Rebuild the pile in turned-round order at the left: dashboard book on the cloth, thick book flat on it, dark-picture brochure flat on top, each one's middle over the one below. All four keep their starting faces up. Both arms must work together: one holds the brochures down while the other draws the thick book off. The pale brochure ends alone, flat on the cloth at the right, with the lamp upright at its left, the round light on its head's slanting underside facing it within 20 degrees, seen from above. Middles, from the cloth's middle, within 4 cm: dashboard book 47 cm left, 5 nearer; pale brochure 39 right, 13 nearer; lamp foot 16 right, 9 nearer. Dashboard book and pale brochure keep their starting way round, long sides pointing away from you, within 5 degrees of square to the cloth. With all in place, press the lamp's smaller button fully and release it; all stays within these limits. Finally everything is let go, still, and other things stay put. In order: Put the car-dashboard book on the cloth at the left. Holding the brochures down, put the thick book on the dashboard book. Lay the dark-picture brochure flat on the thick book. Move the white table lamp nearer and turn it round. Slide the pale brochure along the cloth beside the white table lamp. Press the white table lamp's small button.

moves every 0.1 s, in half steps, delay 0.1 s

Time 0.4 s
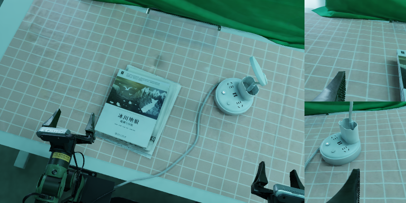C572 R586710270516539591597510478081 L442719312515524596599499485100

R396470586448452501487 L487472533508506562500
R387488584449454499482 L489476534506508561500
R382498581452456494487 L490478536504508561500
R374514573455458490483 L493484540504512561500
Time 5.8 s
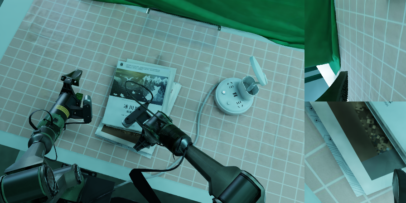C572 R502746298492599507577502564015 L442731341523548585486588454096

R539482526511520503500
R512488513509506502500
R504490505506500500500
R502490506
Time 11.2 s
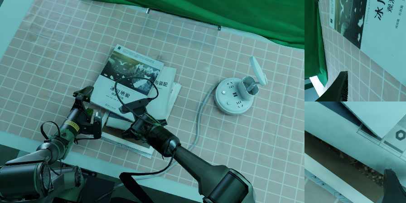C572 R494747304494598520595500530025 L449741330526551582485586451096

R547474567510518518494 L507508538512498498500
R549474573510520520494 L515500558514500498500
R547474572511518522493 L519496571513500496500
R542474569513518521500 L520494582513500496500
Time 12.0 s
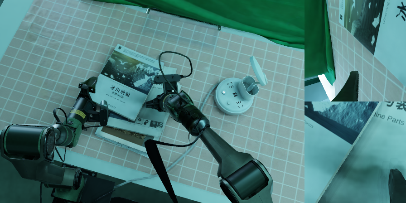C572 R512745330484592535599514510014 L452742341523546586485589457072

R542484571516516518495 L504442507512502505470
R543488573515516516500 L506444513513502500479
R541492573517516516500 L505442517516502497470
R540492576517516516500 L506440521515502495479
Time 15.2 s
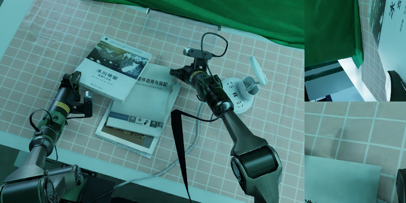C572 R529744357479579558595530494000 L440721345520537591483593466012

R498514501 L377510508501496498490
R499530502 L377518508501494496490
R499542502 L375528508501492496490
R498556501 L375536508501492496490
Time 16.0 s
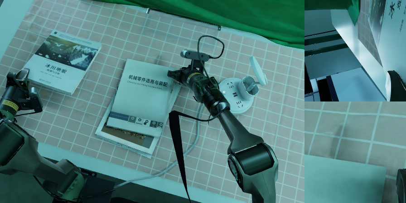C572 R526749359477578558595531496000 L394727350512531594488595470012

R455514524500488494500 L420558503501492496490
R458518521500486492500 L464556498
R462522518499486490500 L497554497
R465522517500484487500 L506552498
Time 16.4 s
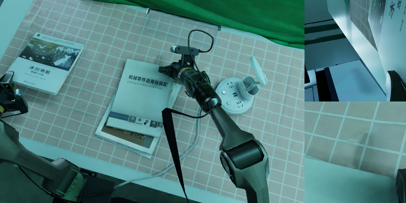C572 R518748363474577558595530502000 L383734351509531595489595470012

R465522517500484487500 L509542502491500498521
R465522515500484487500 L512534505485500500521
R462522513500484487500 L511532507476498503537
R462522513501484489500 L512540507469500509523
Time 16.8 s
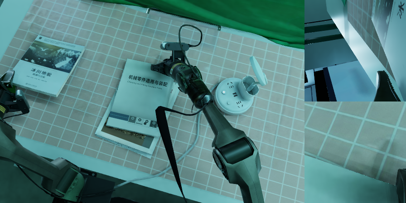C572 R512748366473577558596526510000 L383737352509531595491595470036

R462522512501484489500 L511548507466500510533
R462522512501486489500 L512552505464500511523
R476522505497490490500 L512554507462500513532
R491522498498494492500 L512554507462500513522
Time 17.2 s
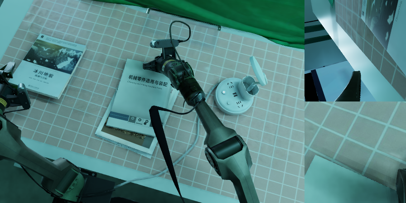C572 R504748369470577557595523520000 L384739355508543590488590458084

R503524497496498493500 L505552490462502513511
R506522500 L500546473462500513500
R506522500 L494542460462500513500
R508522500 L489540455463500515500
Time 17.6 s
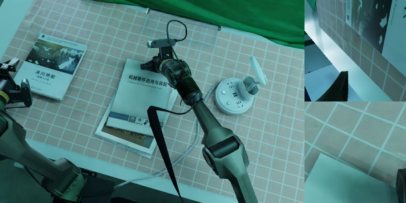C572 R503749369471578556596521521000 L385741355507555583485583446095

R506518500 L483538444471500513500
R504512501 L478536434479498513500
R502508499 L471534425483498512500
L474534420486498510500
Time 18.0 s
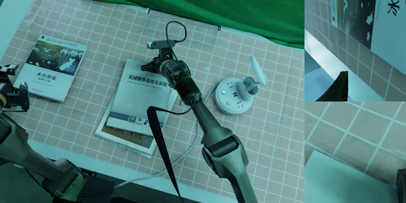C572 R504751368472579555596520521000 L383742350506561579483579441095

L488534441488502508500
L499540456485502507500
L503542470485502507500
L505542474485500505500
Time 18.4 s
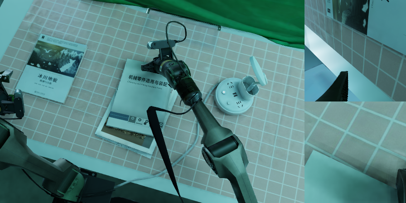C572 R504751369472579555596520521000 L380741345505560580482579442095

L503542474485500505500
L503542474485500505500
L499536477485500507500
L495528483489498505500
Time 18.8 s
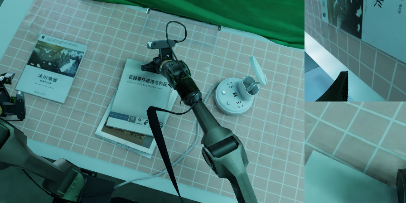C572 R504751369472579555596520520000 L381743343505562578481577440095

L495518491494498502500
L499510496
L499504498
hold
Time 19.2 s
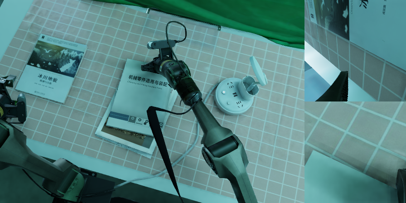C572 R504751369472579555596520520000 L381745341504565576479575437095

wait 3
R504480501
R509458502501502502500
R537456491498512507500
R563456479497522511500
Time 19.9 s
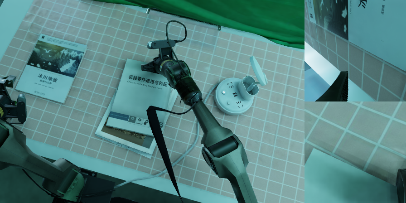C572 R505750367473580554596520520000 L381746341504565576479575437095

R590460473497534518500
R604466471498538520500
R598474466499534517500
R588482461498528513500
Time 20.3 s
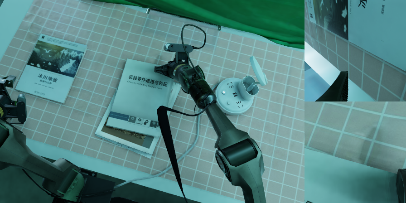C572 R519748361477582553597525502000 L381746341504565576480575437095

R561492461500518508500
R542502465502510506500
R518514476504506505500
R502522487504504505500
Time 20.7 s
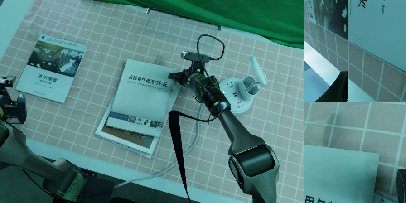C572 R530751353481583552596527492000 L381746341504565576480575437095

R489510499504502507500
R480498508504500507500
R472492511504500507500
R464492513504500505500
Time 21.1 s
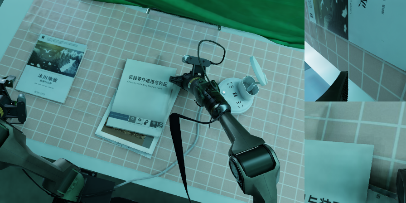C572 R529753353480583552596528491000 L381746341504565576480575437095

R451488519503494503500
R443488526504490501500
R445490527503486497500
R449494526505484494500
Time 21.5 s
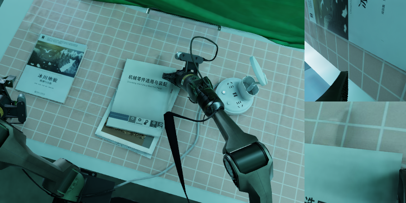C572 R523752356478582553595530494000 L381746341504565576480575437095

R448494522505482494500
R443492519507480494500
R441492518507480494500
R439492518507480494500
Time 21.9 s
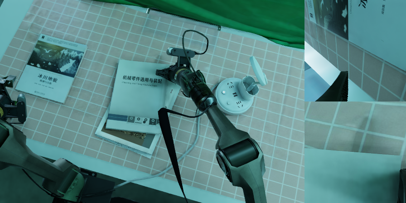C572 R517752360477582552596527501000 L381746341504565576480575437095

R438490517507480494500
R439490512507480494500
R438492510505480494500
R436492509505480494500
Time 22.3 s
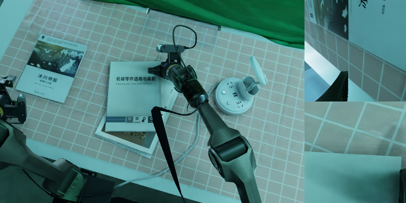C572 R510752364475582552597523510000 L381745341504565576480575437095

R451492502503484497500
R466492498504490499500
R475492495502492499500
R477492494502494501500
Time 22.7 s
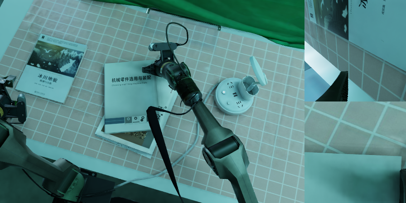C572 R505752365474582551597521515000 L381745341504565576480575437095

R479492494502494501500
R479492494
R480492496
R484492496
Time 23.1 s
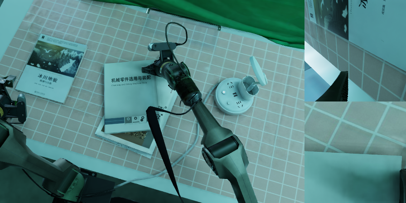C572 R505752365474582551597520517000 L381745341504565576480575437095

R489494497
R494494500
R498496501
R500496500
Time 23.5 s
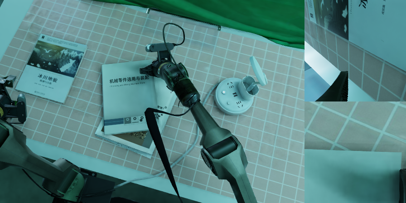C572 R503752365473582551596520519000 L381745341504565576480575437095

hold
hold
hold
hold
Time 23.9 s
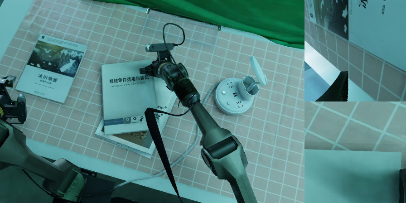C572 R503752365473582551596520518000 L381745341504565576480575437095

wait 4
R507490494 L498476494501498502500
R513484488 L496450487503498503500
R515486473495500497500 L547446484507510502500
R516492462492500494500 L602454484509524502500
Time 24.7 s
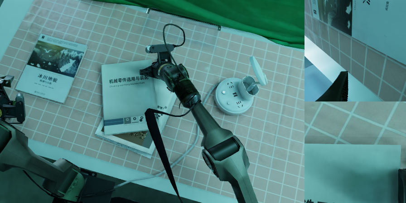C572 R503751362473582550596521518000 L381742340503564577481575437095

R518502449488502493500 L644470486510536499500
R518508440485502492500 L657476486510542499500
R519510438483502491500 L661482487510548499500
R519512440483502491500 L661486487512550498500
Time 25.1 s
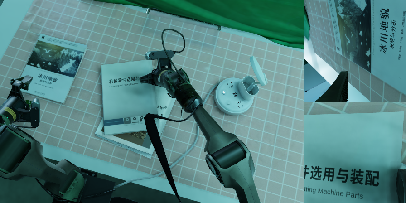C572 R503749353474586544596520518000 L401737337517560578473579445095

R519512459487502491500 L661492485511554495500
R521512479492504494500 L662496485510558493500
R520510496496504495500 L661500485507562488500
R521510500496504495500 L662504483506566486500
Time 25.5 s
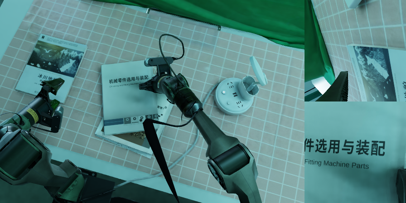C572 R503749346475589539597519517000 L427736335542554573464584459095

R520510502496502495500 L661510479502572480500
R520510502498502494500 L660518477499576477500
R518510503498502494500 L607514482499554484500
R515510500 L554506492502530493500
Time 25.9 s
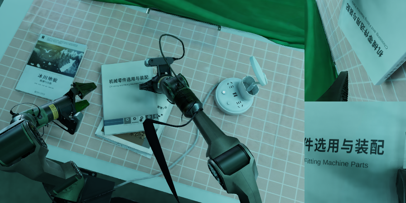C572 R504749346476589539597518517000 L455738332575546548462589475095

R511508501 L516500497504512501500
R509506502 L506500500503506503500
R506506500 L504498499502506501500
R502504501 L504498499
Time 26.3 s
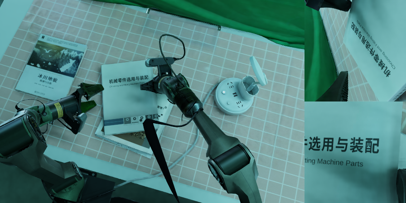C572 R505750346477589539597517517000 L457738332576545547462589476095

hold
hold
hold
hold
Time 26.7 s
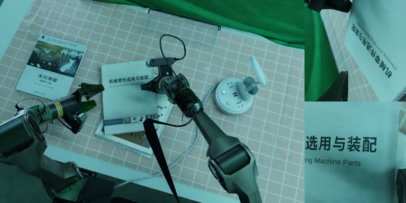C572 R505750346478590538597517516000 L457738331577545546461589478095

hold
hold
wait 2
R496506501 L502516501
R494514500 L507530502498502501500
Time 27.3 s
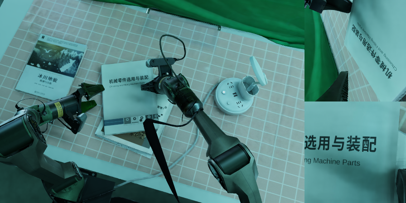C572 R505751346478590538597517516000 L457738331577545545461589478095

R494520500 L507536504
R495524497 L506534507
R497526497 L509528510
R497524497 L514520512
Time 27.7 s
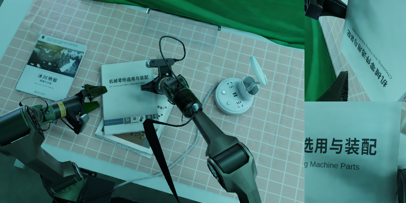C572 R505753347478589539597517516000 L459742332579544543461590479095

R497516497 L519512515
R496510495 L524508516
R498512492 L524506518
R498512492 L527504521
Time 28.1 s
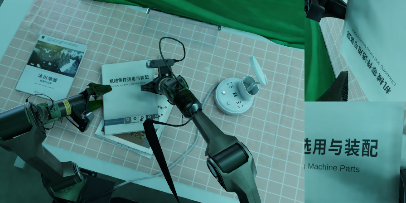C572 R505754347478589540597517516000 L463744334578545543460589479095

R498512492 L518490511506498500500
R498512492 L509476503514500498500
R495510489 L505466494520502496487
R495510491 L504458493525502494487
